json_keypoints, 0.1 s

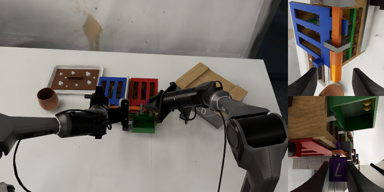R 370 -48 142, 23 77 -60, -96 28 -1, 21. L 332 117 148, 69 18 -70, -71 -2 -71, 44. Camera -152 -69 821, 63 5 -77, 8 -100 0
{"right": {"points": [342.0, -140.1, 213.2, 389.5, -53.7, 141.8, 349.8, -42.0, 141.6]}, "left": {"points": [249.3, 95.3, 232.2, 309.7, 116.6, 125.7, 354.8, 117.9, 170.7]}}

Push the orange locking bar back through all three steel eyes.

{"right": {"points": [342.0, -140.2, 212.0, 398.7, -56.6, 140.6, 341.2, -39.5, 140.2]}, "left": {"points": [241.5, 121.0, 240.1, 301.4, 142.4, 133.3, 347.0, 143.9, 178.6]}}
